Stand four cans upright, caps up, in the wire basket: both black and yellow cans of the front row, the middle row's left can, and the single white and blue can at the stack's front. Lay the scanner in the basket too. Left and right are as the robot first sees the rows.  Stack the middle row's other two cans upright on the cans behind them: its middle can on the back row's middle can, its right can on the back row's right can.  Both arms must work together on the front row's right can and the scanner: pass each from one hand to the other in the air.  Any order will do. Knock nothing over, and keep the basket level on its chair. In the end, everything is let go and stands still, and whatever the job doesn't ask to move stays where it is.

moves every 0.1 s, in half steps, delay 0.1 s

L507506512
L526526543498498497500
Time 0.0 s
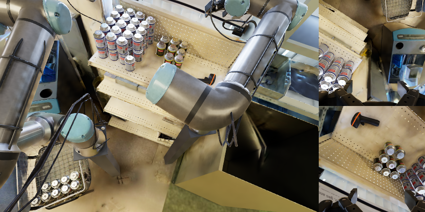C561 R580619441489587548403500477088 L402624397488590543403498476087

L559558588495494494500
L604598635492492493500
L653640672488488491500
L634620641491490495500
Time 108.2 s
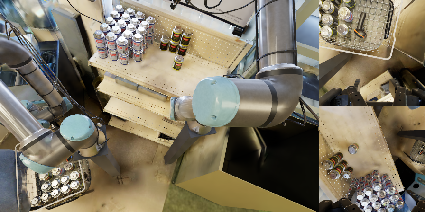C561 R533605425473594520429494429088 L364789357518598509443503582060

L578354589493482508500
L562386569495486507500
L566382568495486507500
L569378568495484507500
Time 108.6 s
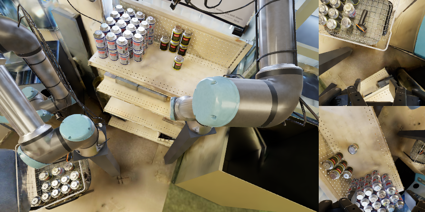C561 R533605425473594520429494429088 L371775366515599507438504578060

L578366573495484507500
L585354578495482507500
L568386561497486505500
L571382558497486505500
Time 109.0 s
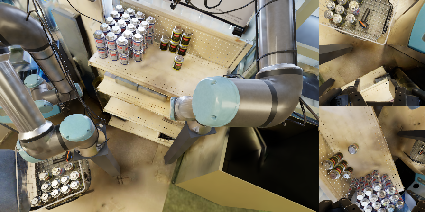C561 R533605425473594520429494429088 L381757376512599506432504573060

L574378559497484505500
L585364563495482507500
L593352567496482508500
L574384549495486507500
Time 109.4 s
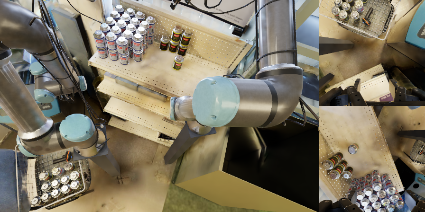C561 R533605425473594520429494429088 L388745383509599505428503569060

L577380549495486507500
L580376549495486507500
L591362553495484507500
L600350556496482508500
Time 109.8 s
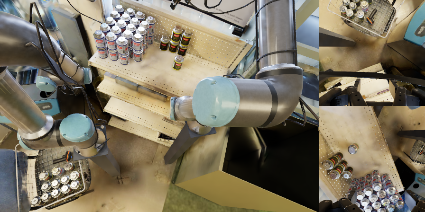C561 R533605425473594520429494429088 L398730389506600503423503564060

L579382542498486507500
L581378541498484507500
L585374540497484505500
L592366542495484507500
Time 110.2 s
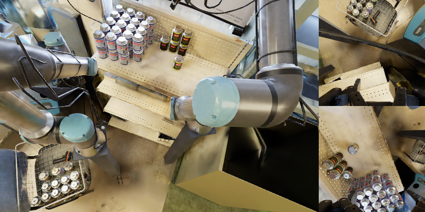C561 R533605425473594520429494429088 L409712396503600502419501558060

L599358544495482507500
L577388533497486505500
L553422522498492504500
L531454511
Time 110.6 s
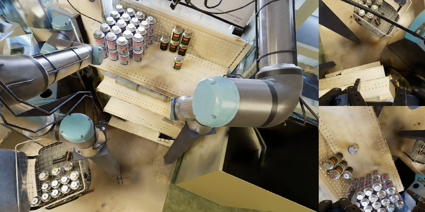C561 R533605425473594520429494429088 L419699400501600500415501553060

L517476505
L507488502
L504494502
L503496500
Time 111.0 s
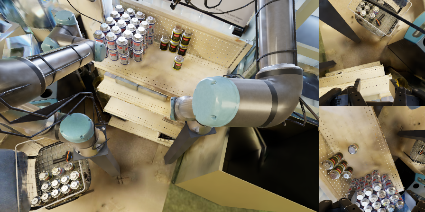C561 R533605425473594520429494429088 L421695401500600500415500552060

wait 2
R502506506
R505522519498496501500
R512550541498492504500
R519588566493488508500
R531624590493482513500
R543660606492478516500
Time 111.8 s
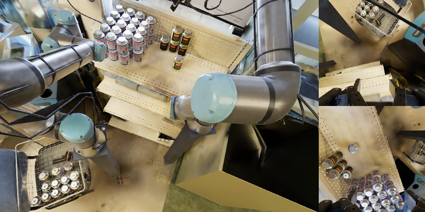C561 R534610429471594518432493427088 L422695401500600500415500552060

R559694617495476522500
R573720615495474527500
R561676587497480522500
R569690578501480527500
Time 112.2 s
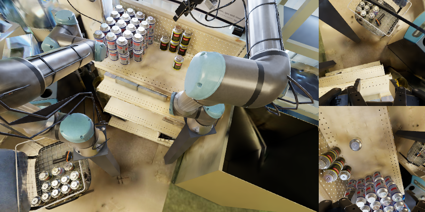C561 R542635444461591511441484421088 L422694401500600500415500552060

R578704566506482531500
R589728557511482537500
R572682540511486530500
R575688527516488533500
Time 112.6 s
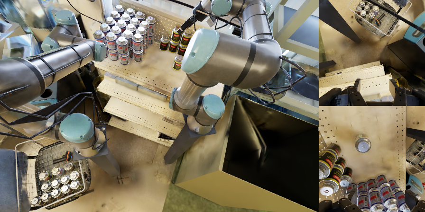C561 R549655452450586510449480416088 L422694401500600500415500552060

R573688511522490534500
R573698499530492538500
R569696487535496538500
R559684474540498537500
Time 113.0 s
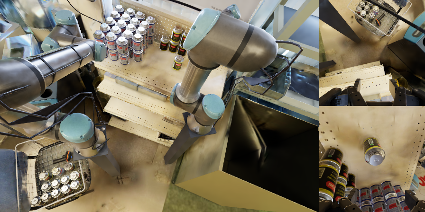C561 R558679454438577514456480412088 L422694401500600500415500552060

R547662466543502535500
R533636461544506529500
R523608461541508523500
R514584466538510519500
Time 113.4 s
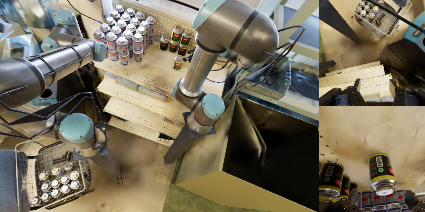C561 R565701450427562527458490410088 L422694401500600500415500552060

R508562471530510515500
R504542479523508510500
R502524486515506506500
R499514493508504504500
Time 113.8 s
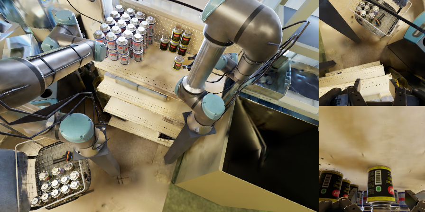C561 R566708447425554537455499411088 L422694401500600500415500552060

R500506497
hold
hold
hold
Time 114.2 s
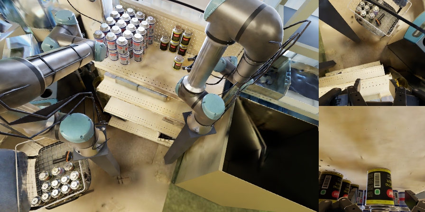C561 R566709446425553539454500411088 L422694401500600500415500552060

hold
R497502500
R496504501
R487510506
R477516510
R468520515
R465524517
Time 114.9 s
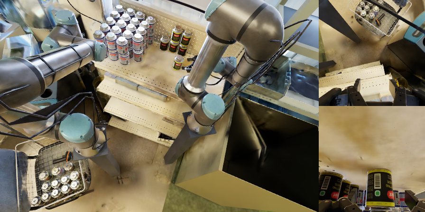C561 R565710447425553539454500411088 L422694401500600500415500552060

R462524517
R461526518
R461526518
R462524517
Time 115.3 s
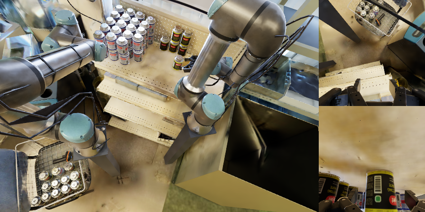C561 R560713450425553539454500411088 L422694401500600500415500552060

R464524516
R467522516
R474516513500500500495
R481512508500500500495
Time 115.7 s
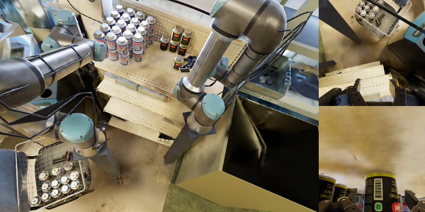C561 R556716452425553539454500411088 L422694401500600500415500552060

R488506504500500500490
R494504502500500500490
R496502501500500500489
R497502500500500500490
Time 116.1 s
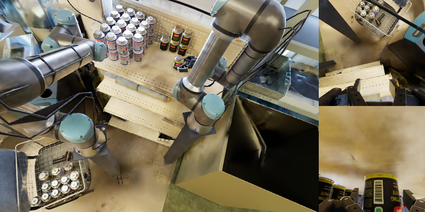C561 R555717452425553539454500411082 L422694401500600500415500552060

R497500500500500500463
R497500500500500500464
R497500500500500500467
R497500500500498500469
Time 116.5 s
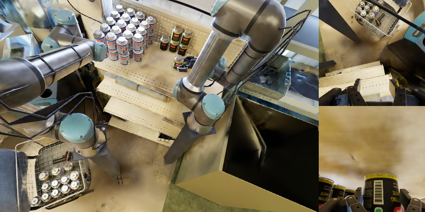C561 R555717452425553539454500411066 L422694401500600500415500552060

R491482495500498500477 L513488500500504500500
R484464490500498500477 L528474501500508500500
R461432470500494500477 L560446501500520500500
R439406451500490500490 L587422500500530500500
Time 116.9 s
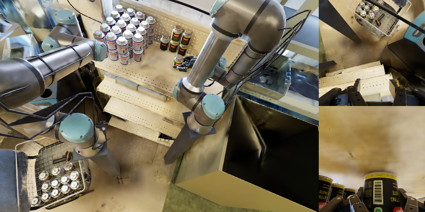C561 R554714451424553539455500411066 L424693401500600500416500554060

R416392432500482500490 L610404500500538500500
R400384418500476500490 L621392499500542500500
R389384411500470500490 L628386498500544500500
R413412428500474500490 L598410499500534500500
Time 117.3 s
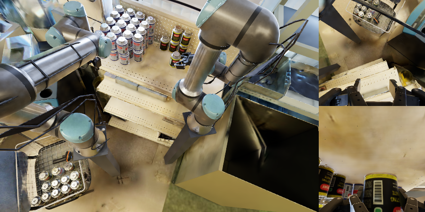C561 R544701443422553533461500408066 L437681401500600500425500566060

R410412428502472499490 L600408498500534500500
R408410425502472499490 L603406498500536500500
R399402417502468499490 L614398499500540500500
R388396410500466500490 L624390499500542500500
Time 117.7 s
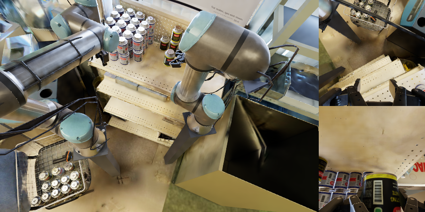C561 R533691434418553523472500404066 L449670401500600500436500577060

R383392404500464500490 L628384498500544500500
R411416425500472500490 L600410498500534500500
R409416424500472500490 L600410498500536500500
R405414422502472499490 L604408497500536500500
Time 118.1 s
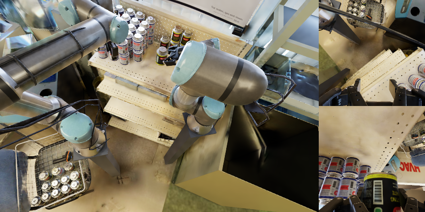C561 R520679424416553512486499401066 L463657401500600500449500586060

R395406415502470499490 L616400498500540500500
R386400407502466499490 L624392499500542500500
R380396403500464500490 L628386498500544500500
R408418425500472500490 L600412498500534500500
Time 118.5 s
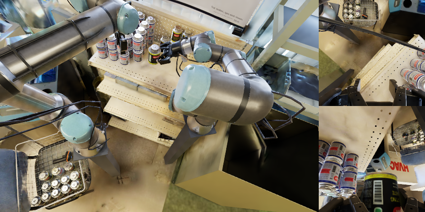C561 R509670415415553503497500400066 L475647401500600500462500593060

R407418423500472500490 L600410498500536500500
R416426429500476500490 L592420497500532500500
R417426430501476502490 L588422499500532500500
R436444448501482502490 L567442498500524500500
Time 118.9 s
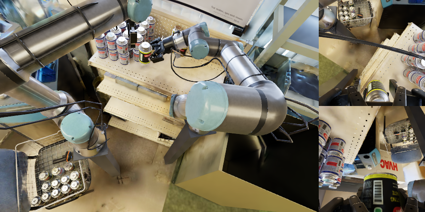C561 R496660405416553491510499400066 L488635401500600500478500598060

R457460465503488500490 L546462500500516500500
R475476481502492499490 L527478499500508500500
R488486491 L514490499
R495492497 L507496499
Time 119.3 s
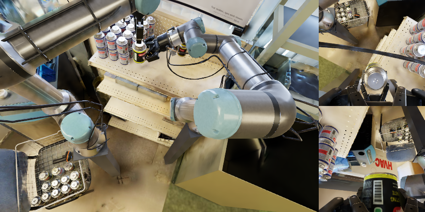C561 R491655401416553487515500401066 L494630401500600500484500599060

R498494497 L504498499
R499496498
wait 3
L501512502
L500524503
L498536504
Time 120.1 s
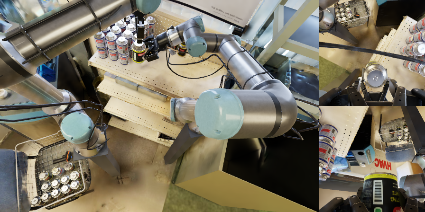C561 R491655401417553487516500401066 L494630401500600500484500599060

L497546505
L497548505
L497544505
L495540504
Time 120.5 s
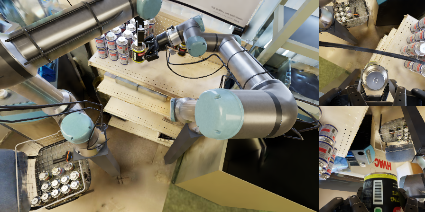C561 R491655400417553487516500401066 L494635402500600500485500599060

L497538502
L497530502500500500494
L497522500500500500494
L497512500500500500491
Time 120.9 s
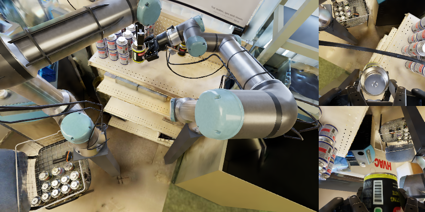C561 R491654400417554487516500401066 L494639402500600500485500599060

L497506500500500500491
L497502500500500500491
L497502500500500500494
L497502500500500500468
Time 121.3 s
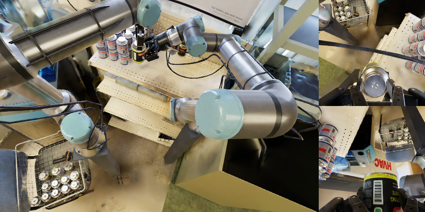C561 R491654400417554487516500401066 L494640402500600500485500599051

L497500500500500500469
L498500501500500500471
L498500501502500499472
R500500500498500501523 L498500501502500499476
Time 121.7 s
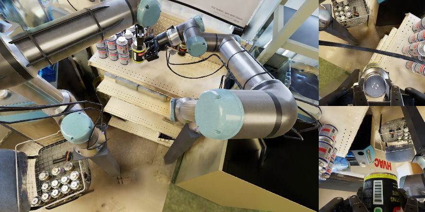C561 R491654400417554487516500401066 L494640402500600500485500599044

R500500500498500501522 L498500501500500500476
R500500500498500501522 L498500501500500500476
R500500500500500500522
R515490503500500500520 L486490498
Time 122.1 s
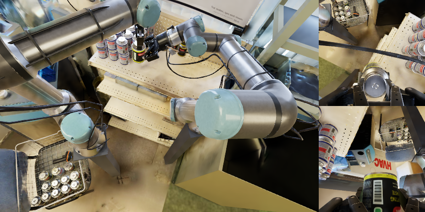C561 R491654400416553487516500401083 L494640402500600500485500599044

R532478505500500500505 L473478495
R564456510 L448454492
R591436515 L426434490
R604426515 L416424487
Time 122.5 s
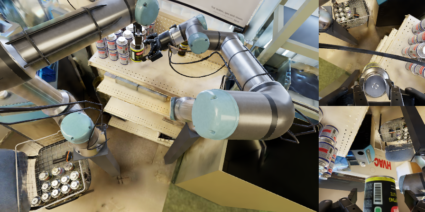C561 R495652401416553486516499401088 L491638401499600499485501599044

R609422516 L412422488
R583438508 L433440489
R555456505 L454458493
R531474501 L473476495
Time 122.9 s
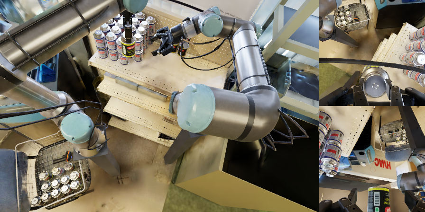C561 R508643403416553487516500401088 L481629400500600499485501599044

R516486500 L486486498
R507494499 L493492501
R503496500 L496494501
L497496500
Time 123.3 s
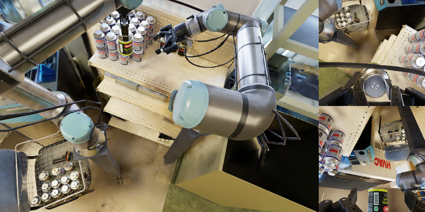C561 R509642403416553486516500401088 L479628400500600499485501599044

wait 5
L495506507500498500490
L485524522500490500490
L465554543500478500490
L438592570500462500490
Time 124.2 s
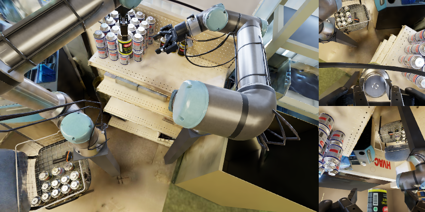C561 R510641403416553487516500401088 L478628400500600500483500599044

L403630590500446500490
L361666605500430500490
L382640583500442500490
L347664580500432500490
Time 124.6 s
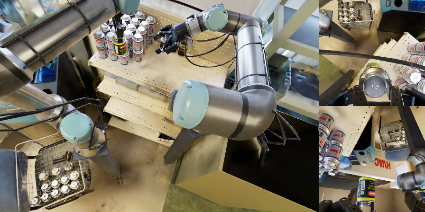C561 R509641403416553487516500401088 L466644412500600500460500592044

L310688569500422500490
L340654549500436500490
L300682533500424500490
L347636516498442501490
